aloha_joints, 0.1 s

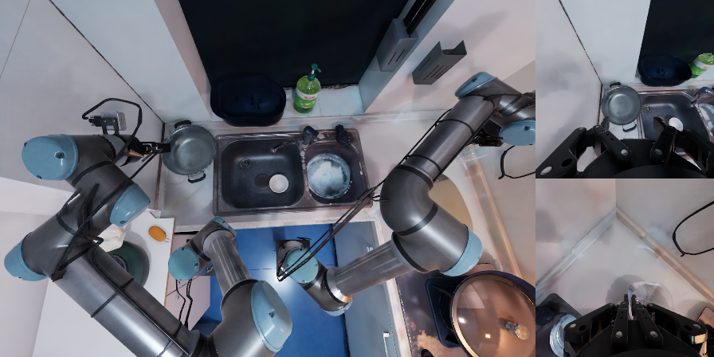R joints -134 -130 -43 -92 84 -179, 457 -874 288, -1 -14 -99, -71 -70 10, 8. L joints -45 -53 -112 -85 70 -138, 373 271 416, 48 0 -88, 0 -100 0, 88. Camera 106 -89 990, 27 0 -96, 1 -100 0
[-0.784, -0.917, -1.948, -1.482, 1.222, -2.413, 1.00, -2.334, -2.269, -0.752, -1.602, 1.465, -3.117, 0.09]

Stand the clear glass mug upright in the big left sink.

[-0.784, -0.917, -1.948, -1.482, 1.222, -2.413, 1.00, -2.326, -2.262, -0.758, -1.605, 1.466, -3.108, 0.00]
